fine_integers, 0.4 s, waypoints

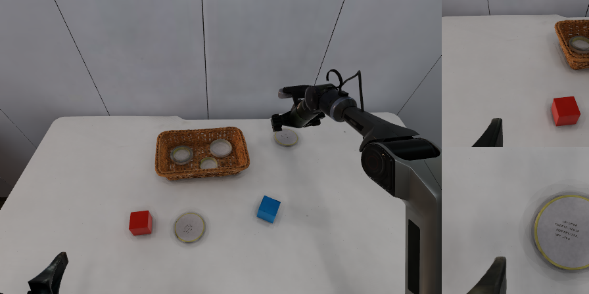R 573 -244 106, 44 5 -90, 13 -99 1, 99. L 117 301 304, 87 -2 -50, -2 -100 0, 100. Camera 5 16 688, 64 -3 -77, -5 -100 0
57302,-24376,10575,-30363,-1999,-7109,9887,11668,30064,30437,27076,-206,15729,9960

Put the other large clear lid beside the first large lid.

58316,-26581,7751,-30386,-1063,-6838,9960,11674,30054,30442,27070,-204,15728,9960
